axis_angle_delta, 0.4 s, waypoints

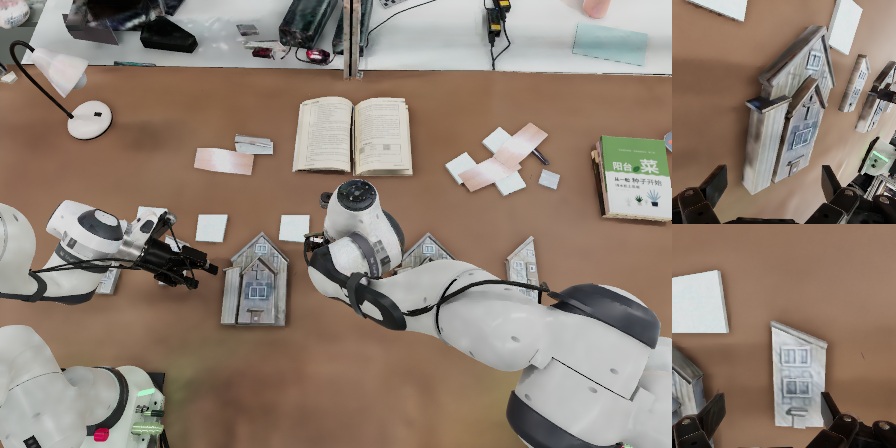R 344 36 74, -1 13 -99, -6 -99 -13, 87. L 275 340 88, -17 -72 -67, 22 -69 69, 87. Camera 1 4 1129, 38 2 -93, 3 -100 -1

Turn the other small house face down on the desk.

right position: 1.3 -2.0 -0.4; rotation: -0.99 -0.06 -0.13 7.9; gripper: 8.7
left position: 0.0 0.0 0.0; gripper: 8.7
